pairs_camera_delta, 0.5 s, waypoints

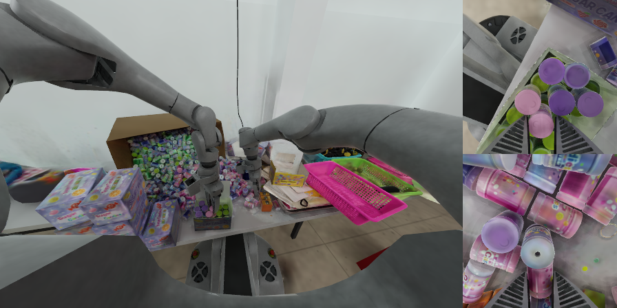R 155 227 773, 21 87 44, 28 -49 83, 27. L -83 244 586, 0 87 49, -63 -38 67, 31. Base. Camera 603, 0 -86 -50

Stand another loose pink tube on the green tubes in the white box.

R: position x=-15 y=-47 z=-49 rotation rx=-0.3 ry=-3.7 rz=+3.1 grip=-3 | L: position x=+11 y=-38 z=-25 rotation rx=-2.6 ry=-3.3 rz=-6.1 grip=+1 | base forward=+0 left=+0 turn_left=+0.0
